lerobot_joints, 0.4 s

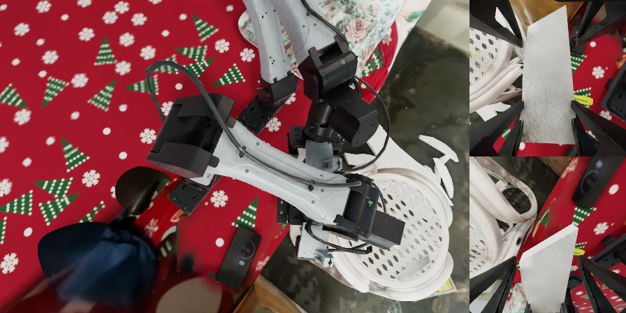R joints 18 90 70 -72 -2 72, 249 -61 507, -4 3 -100, -81 -59 1, 94. L joints -21 54 39 -48 17 29, 191 25 512, 30 -43 -85, -81 -59 1, 62. Camera 142 -181 1110, -15 18 -97, 77 64 0
{"right_j1.pos": 17.8, "right_j2.pos": 89.8, "right_j3.pos": 70.1, "right_j4.pos": -71.7, "right_j5.pos": -2.4, "right_j6.pos": 71.8, "right_grip.pos": 96, "left_j1.pos": -20.7, "left_j2.pos": 53.6, "left_j3.pos": 38.7, "left_j4.pos": -47.9, "left_j5.pos": 17.3, "left_j6.pos": 29.0, "left_grip.pos": 63}

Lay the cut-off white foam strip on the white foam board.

{"right_j1.pos": 8.5, "right_j2.pos": 86.5, "right_j3.pos": 66.2, "right_j4.pos": -69.1, "right_j5.pos": 4.4, "right_j6.pos": 68.6, "right_grip.pos": 100, "left_j1.pos": 11.1, "left_j2.pos": 49.3, "left_j3.pos": 38.4, "left_j4.pos": -60.4, "left_j5.pos": 26.9, "left_j6.pos": 52.9, "left_grip.pos": 58}
